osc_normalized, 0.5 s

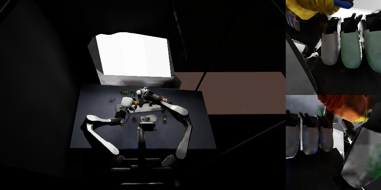R 508 34 94, -35 44 -83, -93 -11 34, 62, tips 28 118 72, 31 31 78, 19 75 5, 35 73 -7, 50 72 -24. L 507 76 89, 32 -88 -36, 87 11 49, 41, tips 38 -111 67, 38 -45 70, 19 -76 8, 34 -74 -5, 46 -74 -24. Camera -182 24 1294, 54 -1 -84, 0 -100 1

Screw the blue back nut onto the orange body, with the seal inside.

[0.020, -0.122, -0.001, 0.003, -0.430, -0.047, -0.43, 0.000, 0.000, 0.000, 0.000, 0.000, 0.000, 0.000, 0.000, 0.000, 0.000, 0.000, 0.000, 0.000, 0.000, 0.000, 0.000, 0.000, 0.000, 0.000, 0.000, 0.000, 1.00, 0.000, 0.000, 0.000, 0.000, 0.000, 0.000, 0.000, 0.000, 0.000, 0.000, 0.000, 0.000, 0.000, 0.000, 0.000]
